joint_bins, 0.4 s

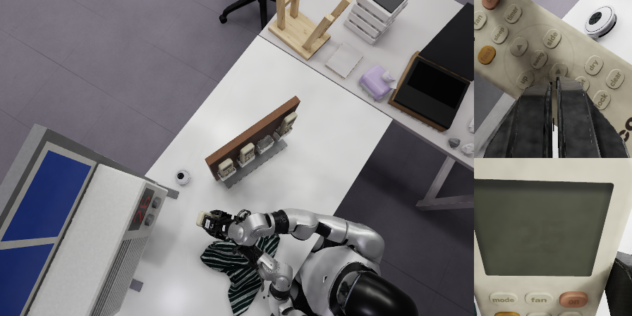R joints -95 -1 29 61 82 65 -45, 423 51 201, 64 16 -75, 29 -95 5, 47. L joints -23 5 -38 -32 52 70 -27, 360 42 177, 95 -17 -25, -30 -68 -68, 0. Camera 352 8 1089, 12 -19 -97, -85 -53 0

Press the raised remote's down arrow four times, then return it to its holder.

119 135 131 146 124 124 138 3 129 126 128 129 131 127 127 0
